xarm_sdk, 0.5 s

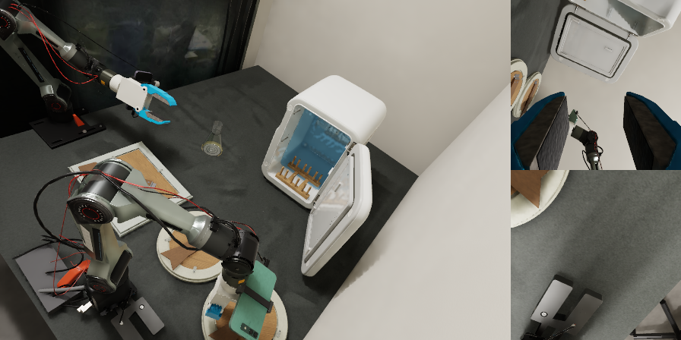R 205 -515 70, -1 6 -100, -70 -71 -3, 25. L 277 60 227, 54 -84 -1, 36 22 91, 49. Camera -44 -707 863, 52 50 -69, 83 -50 27
right.set_servo_cartesian([204.8, -514.6, 69.6, -178.0, 2.6, -44.3])
right.set_gripper_position(135)
left.set_servo_cartesian([277.4, 60.1, 227.5, 90.7, 24.9, 33.1])
left.set_gripper_position(265)

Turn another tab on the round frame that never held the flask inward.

right.set_servo_cartesian([203.2, -487.2, 61.7, -175.7, 3.8, -64.3])
right.set_gripper_position(133)
left.set_servo_cartesian([277.5, 60.2, 227.4, 90.6, 24.9, 33.1])
left.set_gripper_position(266)
